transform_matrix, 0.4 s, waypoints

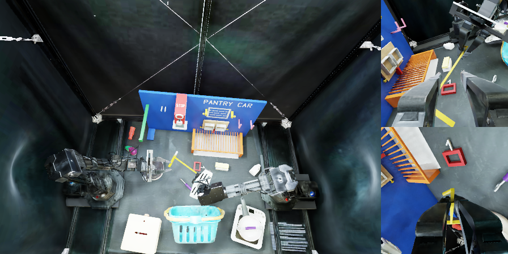R 58 -20 129, 65 1 -76, -68 46 -57, 4. L 82 123 183, 1 -100 -5, -96 1 -27, 25. Camera -231 66 1244, 45 -4 -89, 1 -100 5
right matrix: -0.349 -0.677 0.648 0.058 -0.886 0.463 0.007 -0.020 -0.305 -0.572 -0.761 0.129; gripper: 0.004
left matrix: -0.272 -0.962 0.006 0.082 -0.051 0.008 -0.999 0.123 0.961 -0.272 -0.052 0.183; gripper: 0.025

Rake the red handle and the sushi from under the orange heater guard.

right matrix: -0.082 -0.697 0.712 0.068 -0.987 0.157 0.040 -0.006 -0.139 -0.700 -0.701 0.154; gripper: 0.000
left matrix: -0.273 -0.962 0.005 0.082 -0.051 0.009 -0.999 0.123 0.961 -0.273 -0.052 0.183; gripper: 0.026
